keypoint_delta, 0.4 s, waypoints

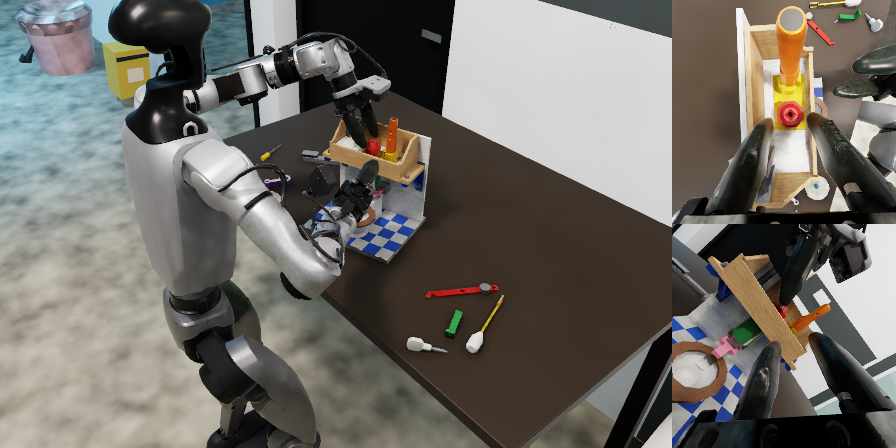R 65 602 964, 41 -14 90, 32 -90 -29, 31. L 65 577 1061, 41 88 -26, -54 0 -84, 36. Camera 783, 0 60 80, 100 0 0

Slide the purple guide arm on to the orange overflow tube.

R500500500501496499498504501 L446456527538475488529476482
